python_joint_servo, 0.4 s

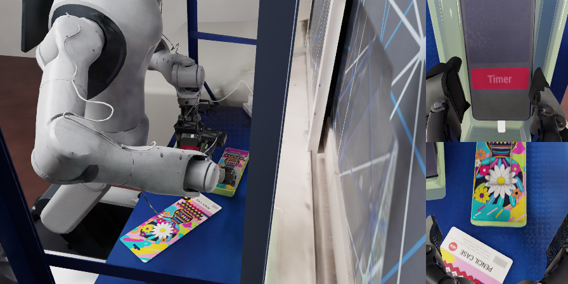R joints -34 -26 5 -99 -49 -35 1, 338 -120 90, 10 81 -58, 99 -12 0, 118. L joints 87 -62 -47 -124 71 -37 -81, 197 66 48, 6 -29 -96, -100 -6 -4, 65. Camera 490 -1023 803, -16 82 -55, 98 19 0
right.servo_j([-0.597, -0.452, 0.085, -1.735, -0.856, -0.606, 0.013])
right.gripper.move(0.118)
left.servo_j([1.520, -1.081, -0.814, -2.167, 1.242, -0.641, -1.407])
left.gripper.move(0.065)

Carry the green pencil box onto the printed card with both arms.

left.servo_j([1.484, -1.081, -0.775, -2.158, 1.242, -0.622, -1.430])
left.gripper.move(0.062)
